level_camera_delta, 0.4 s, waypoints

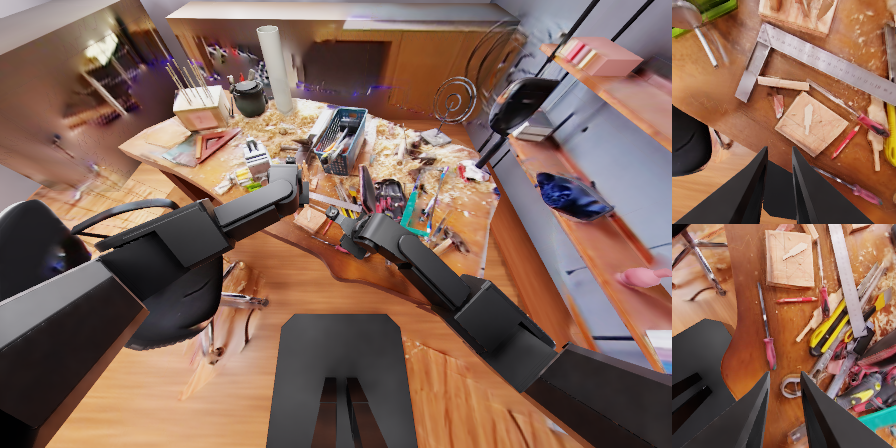R 40 491 238, -26 89 36, 55 -17 82, 29. L -134 485 355, -10 96 26, 99 9 7, 23. Base. Camera 596, 0 87 50, 100 0 0

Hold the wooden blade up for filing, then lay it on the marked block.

R502496502500500500499 L499500500500500500501 B500500500
